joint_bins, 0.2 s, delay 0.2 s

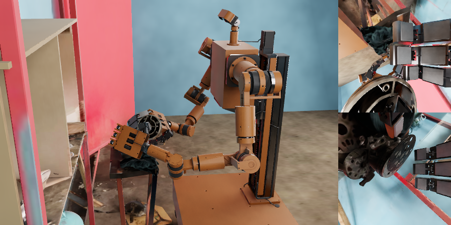R joints 118 -87 -154 -57 -150 49 133, 486 -13 108, 64 -13 -76, -74 16 -65, 60, tips -132 -48 135, -162 -117 132, -138 -145 130, -115 -172 117. L joints -90 -73 -87 86 -132 -36 -124, 499 192 238, -52 -74 -43, 80 -24 -55, 0, tips -140 70 117, -118 89 111, -67 85 94, -46 110 85. Camera 509 1779 923, -9 -93 -34, -100 10 0

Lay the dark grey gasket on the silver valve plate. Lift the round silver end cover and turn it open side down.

125 136 133 112 131 114 135 134 128 128 128 128 128 128 128 128 128 128 128 128 129 127 129 127 125 130 121 0 128 128 128 128 128 128 128 128 128 128 128 128
